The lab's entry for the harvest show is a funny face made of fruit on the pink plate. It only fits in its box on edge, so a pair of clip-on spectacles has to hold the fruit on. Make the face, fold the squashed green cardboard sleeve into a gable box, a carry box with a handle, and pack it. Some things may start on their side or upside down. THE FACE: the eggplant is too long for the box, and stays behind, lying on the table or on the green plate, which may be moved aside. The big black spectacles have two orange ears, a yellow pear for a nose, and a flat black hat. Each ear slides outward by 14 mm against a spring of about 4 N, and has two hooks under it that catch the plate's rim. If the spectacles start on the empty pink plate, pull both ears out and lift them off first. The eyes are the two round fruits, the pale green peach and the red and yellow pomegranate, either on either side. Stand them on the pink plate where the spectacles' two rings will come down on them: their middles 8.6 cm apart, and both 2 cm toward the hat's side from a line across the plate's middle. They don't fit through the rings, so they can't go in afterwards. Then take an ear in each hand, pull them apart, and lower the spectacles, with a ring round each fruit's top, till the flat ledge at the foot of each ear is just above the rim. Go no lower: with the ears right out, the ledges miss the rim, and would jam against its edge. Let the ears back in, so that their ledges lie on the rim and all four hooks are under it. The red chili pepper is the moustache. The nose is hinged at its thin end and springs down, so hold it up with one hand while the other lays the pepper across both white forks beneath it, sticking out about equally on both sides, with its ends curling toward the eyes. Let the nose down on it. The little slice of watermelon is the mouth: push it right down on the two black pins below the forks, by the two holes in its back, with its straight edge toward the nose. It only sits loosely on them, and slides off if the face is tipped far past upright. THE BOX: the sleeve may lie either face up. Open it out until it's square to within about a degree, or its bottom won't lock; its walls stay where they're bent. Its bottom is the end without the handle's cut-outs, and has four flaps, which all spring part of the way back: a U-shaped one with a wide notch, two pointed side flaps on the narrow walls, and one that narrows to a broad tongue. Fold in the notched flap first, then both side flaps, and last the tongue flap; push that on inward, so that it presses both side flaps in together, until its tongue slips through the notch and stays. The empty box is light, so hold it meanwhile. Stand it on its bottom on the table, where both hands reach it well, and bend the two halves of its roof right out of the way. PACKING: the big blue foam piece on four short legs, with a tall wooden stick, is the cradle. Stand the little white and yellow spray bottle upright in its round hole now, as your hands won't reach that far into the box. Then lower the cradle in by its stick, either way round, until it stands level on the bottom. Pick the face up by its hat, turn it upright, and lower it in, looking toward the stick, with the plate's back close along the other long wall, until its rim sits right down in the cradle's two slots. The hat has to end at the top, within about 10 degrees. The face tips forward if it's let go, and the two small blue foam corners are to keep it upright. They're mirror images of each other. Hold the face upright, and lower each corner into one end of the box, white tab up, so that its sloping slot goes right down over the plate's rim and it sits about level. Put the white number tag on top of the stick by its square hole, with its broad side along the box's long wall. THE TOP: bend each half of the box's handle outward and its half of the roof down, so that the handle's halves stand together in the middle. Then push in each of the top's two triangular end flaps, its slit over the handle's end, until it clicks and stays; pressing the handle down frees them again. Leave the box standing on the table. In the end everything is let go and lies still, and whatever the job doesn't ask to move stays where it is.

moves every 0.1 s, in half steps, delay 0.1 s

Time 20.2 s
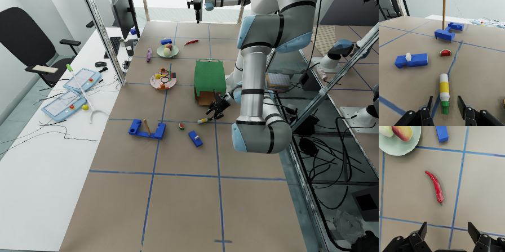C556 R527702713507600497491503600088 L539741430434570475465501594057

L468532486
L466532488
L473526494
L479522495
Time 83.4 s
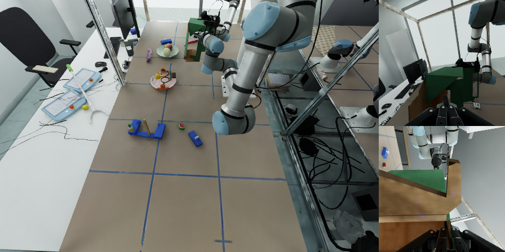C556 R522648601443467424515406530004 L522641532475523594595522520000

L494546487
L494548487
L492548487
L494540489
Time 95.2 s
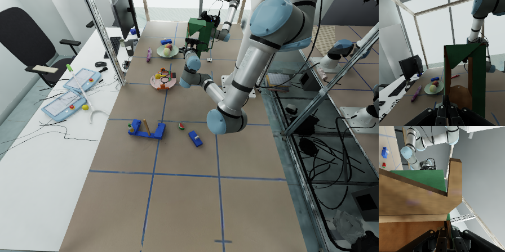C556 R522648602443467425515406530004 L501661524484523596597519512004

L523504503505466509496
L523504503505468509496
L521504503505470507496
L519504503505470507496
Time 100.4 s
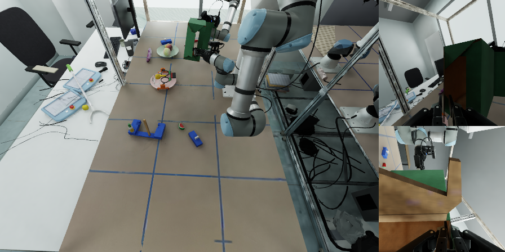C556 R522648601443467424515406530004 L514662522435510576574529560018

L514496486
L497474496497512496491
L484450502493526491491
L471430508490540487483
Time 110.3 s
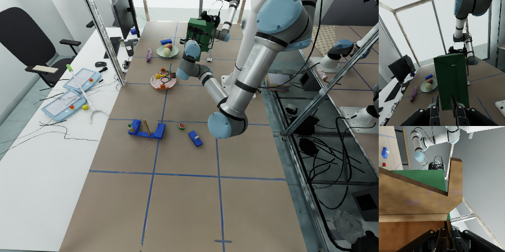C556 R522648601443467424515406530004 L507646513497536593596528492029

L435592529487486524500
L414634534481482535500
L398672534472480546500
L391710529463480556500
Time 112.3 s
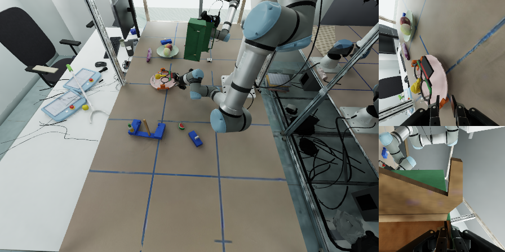C556 R522648601443467424515406530004 L477731510446568549551573455029

L500504500
L502504502
L502504502
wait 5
L495508505
L489518512
L484526516
L480532519
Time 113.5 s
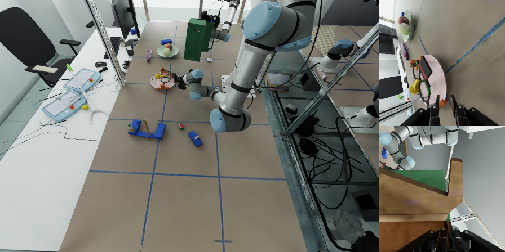C556 R522648601443467424515406530004 L477732510446568549551573454029

L479534521
L477536521
L477536521
L477534521
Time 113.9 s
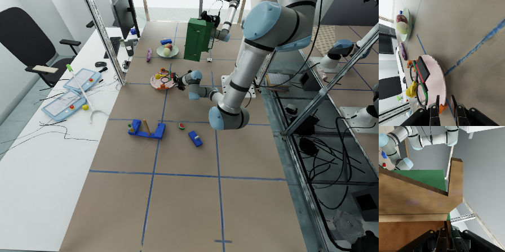C556 R522648601443467424515406530004 L475736513446568549551573454029

L475534522
L473532522
L473532522
L471532522
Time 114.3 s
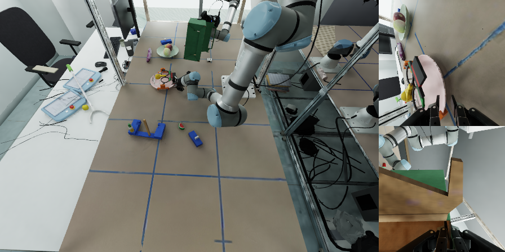C556 R522648601443467424515406530004 L472741516446568549551573454029

L476526517
L480520515
L487512508500502500472
L491506505500502500472
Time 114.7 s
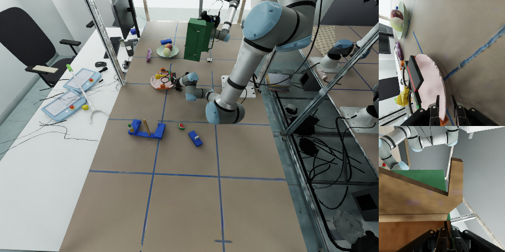C556 R522648601443467424515406530004 L469744518446568549551573454029

L494502501500502500472
L496500501
L496498499500500500484
L496498499500500500493
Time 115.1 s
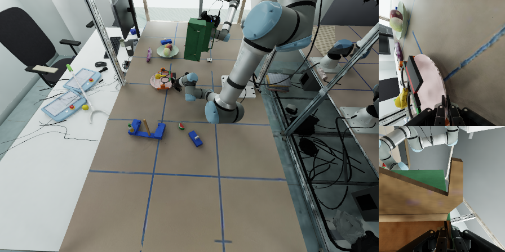C556 R522648601443467424515406530004 L469745518446568549550573454007

L496498499500500500493
L496498499500500500493
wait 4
L500474500
L500450500
L502426502
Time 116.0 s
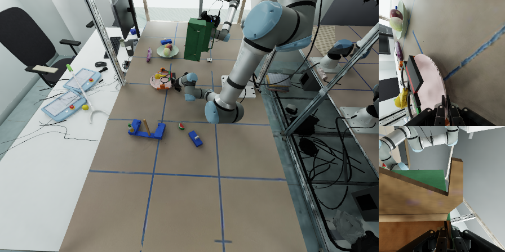C556 R522648601443467424515406530004 L468744518446568549550573454007

L502410500
L502426500
L502448500
L502470500
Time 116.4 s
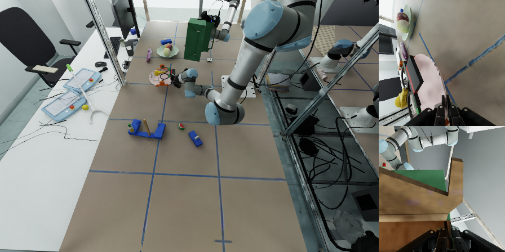C556 R522648601443467424515406530004 L468735518446568549550573454007

L502484500
L502492500
L502496500
hold
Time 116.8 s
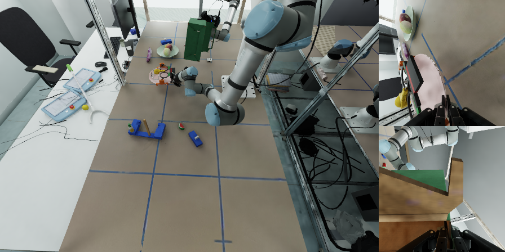C556 R522648601443467424515406530004 L468732518446568549550573454007

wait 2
L502460500
L502420500
L500424500
L500438500
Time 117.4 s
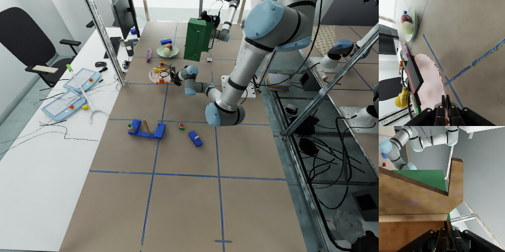C556 R522648601443467424515406530004 L468729518446568549550573454007

L500462500
L500480500
L500492500
hold
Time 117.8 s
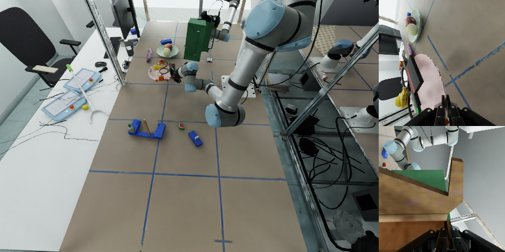C556 R522648601443467424515406530004 L468723518446568550550573454007

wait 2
L518510498500506500493
L566530493495524497493
L639554485493550495493
L720574472493580493493
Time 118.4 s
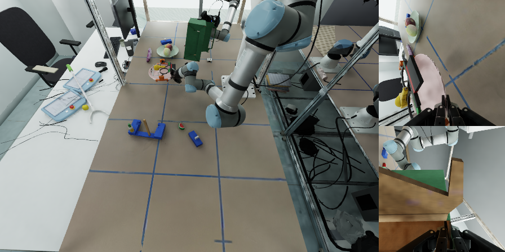C556 R522648601443467424515406530004 L472724518449569551548572450007

L694562473495570493493
L742562457497588494493
L774550440501600496493
L727536449502582498493
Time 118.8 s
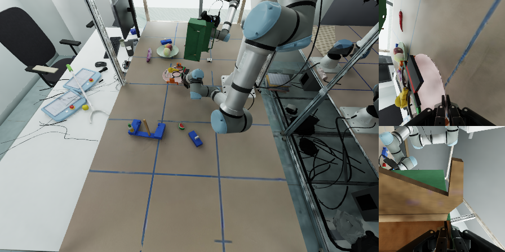C556 R522648601443467424515406530004 L495732514468572562534570437007

L743526434506588499493
L727512431508582501493
L693504437510570501493
L641500452508550501493
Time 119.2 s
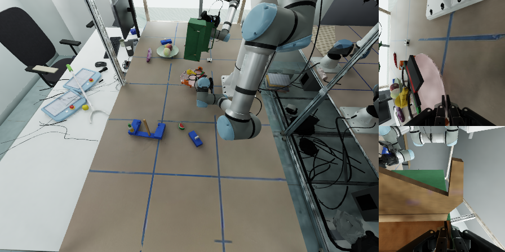C556 R522648601443467424515406530004 L524736507493571570509570430007

L589498470506530501493
L548498483504516501493
L525500493502508500493
L512500498
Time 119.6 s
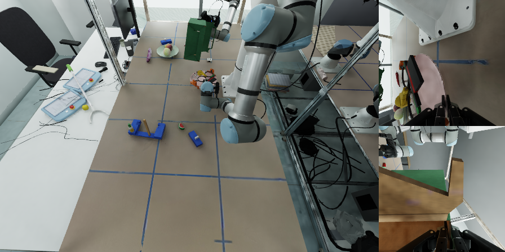C556 R522648601443467424515406530004 L537735502504569572497572431007

L508500501
L504500501
hold
hold
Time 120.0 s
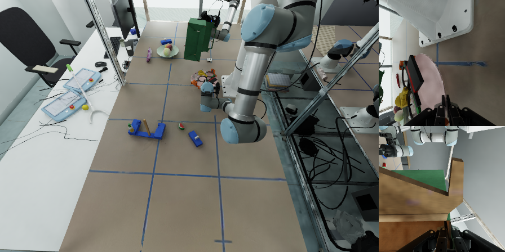C556 R522648601443467424515406530004 L538735502505569572497573431007

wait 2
L502512502
L502524502
L502536500
L502546500
L502544500
L502542500
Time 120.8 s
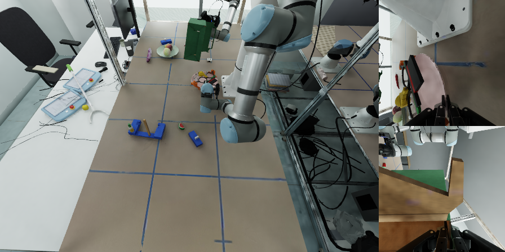C556 R522648601443467424515406530004 L538739502505569573497573431007

L500538500
L500528500
L500520500
L500512500
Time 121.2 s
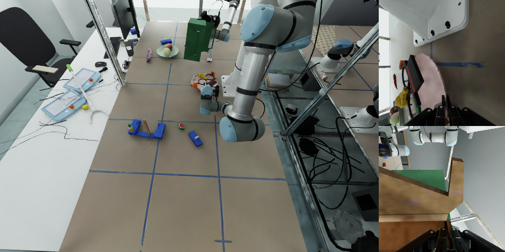C556 R522648601443467424515406530004 L538743502505569573497573431007

L500508500
L500504500500500502520
L500502500500500502520
L502500500500500500520
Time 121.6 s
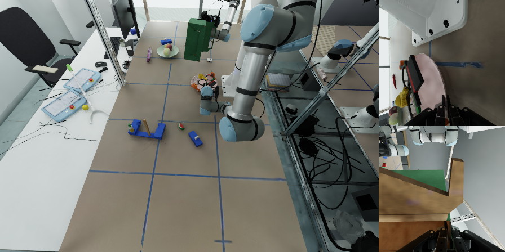C556 R522648601443467424515406530004 L538744502505569573497573431007

L502498500500500500520
L502500498500500500512
hold
hold
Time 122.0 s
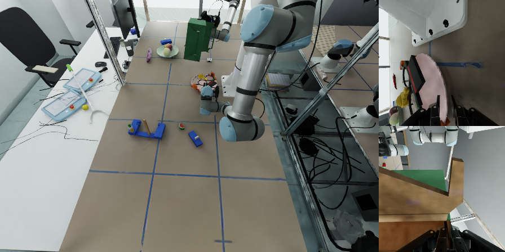C556 R522648601443467424515406530004 L538744502505568573496573432027

hold
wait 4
L498480482
L497462466
L495448448
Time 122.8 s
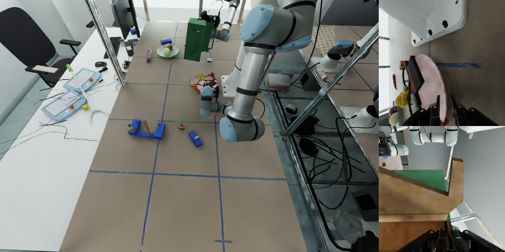C556 R522648601443467424515406530004 L538744501505569573496573432027

L493436436
L495450448
L497464464
L497478480
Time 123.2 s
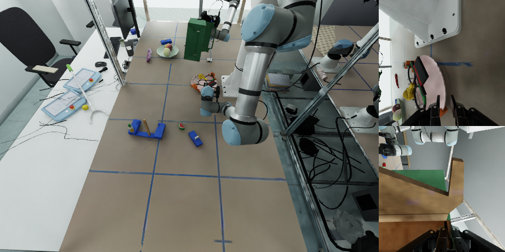C556 R522648601443467424515406530004 L538738495505569573496573432027

L499488490
L497494496
L498496498
hold
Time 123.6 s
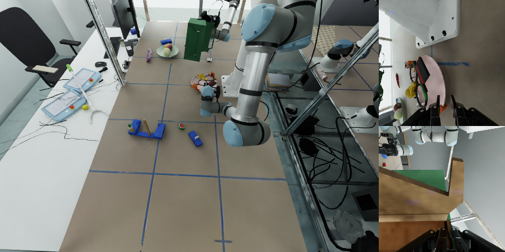C556 R522648601443467424515406530004 L538736493505569573496573432027

hold
R489500493509500495497
R478498487517500492497
R469498482525500489497
R465496481526500486497
R461498479528502484497
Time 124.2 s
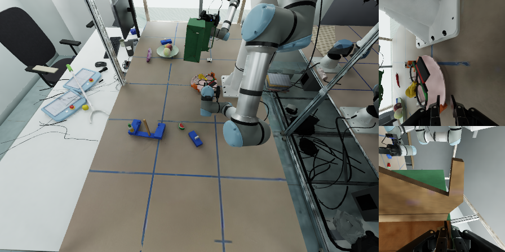C556 R520648600443473423512404525004 L538736493505569573496573432027

R459500479528502482497
R457500478527502478497
R457502478525502478497
R457502478523504477497
